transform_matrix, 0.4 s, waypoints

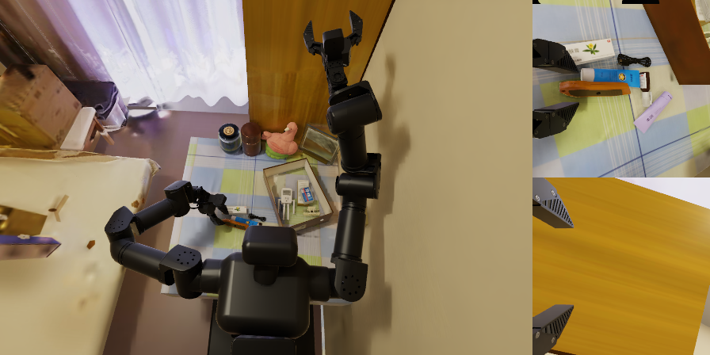R 708 -151 893, 99 10 13, 6 -96 27, 108. L 338 214 70, -8 -42 -91, -98 21 0, 46. Camera -119 11 1429, 45 0 -89, 5 -100 2
right matrix: -0.148 0.062 0.987 0.708 0.261 -0.960 0.099 -0.151 0.954 0.272 0.126 0.893; gripper: 0.108
left matrix: -0.188 -0.979 -0.084 0.338 -0.886 0.206 -0.416 0.214 0.424 -0.004 -0.905 0.070; gripper: 0.046

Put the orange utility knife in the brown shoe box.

right matrix: -0.151 0.061 0.987 0.708 0.261 -0.960 0.100 -0.151 0.953 0.273 0.129 0.893
left matrix: -0.185 -0.979 -0.086 0.334 -0.887 0.204 -0.414 0.215 0.423 0.000 -0.906 0.028
